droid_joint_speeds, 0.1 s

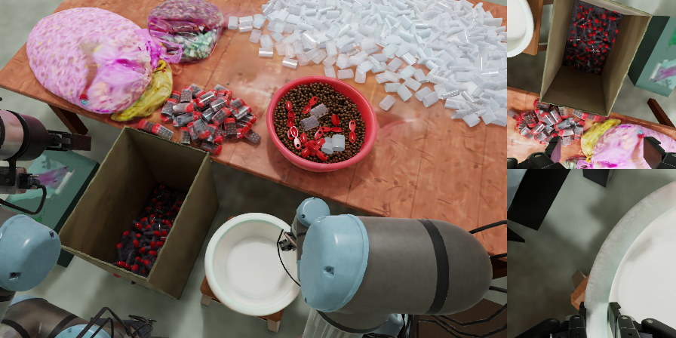R joints 91 -69 147 -167 -90 -25, 332 -166 -84, 0 0 -100, -44 90 0, 27. L joints 72 -125 113 -103 -83 -16, 377 357 407, 45 -1 -89, 0 100 -1, 87. Camera 51 -22 1014, 44 1 -90, 6 -100 2

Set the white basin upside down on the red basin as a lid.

[-0.18, -0.49, -0.11, 0.74, 0.23, -0.18, 1.00, 0.00, 0.00, 0.00, 0.00, 0.00, 0.00, 0.00]
